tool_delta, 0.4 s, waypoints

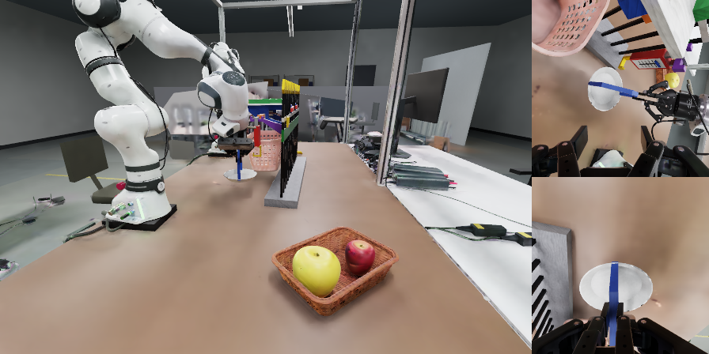R -112 251 989, -3 85 52, -100 -1 -5, 12. L -193 117 1190, 28 71 -65, 28 -71 -65, 69. Camera 454, 0 32 95, 100 0 0

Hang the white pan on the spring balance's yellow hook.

R480494527510503517488 L501499498500500500501
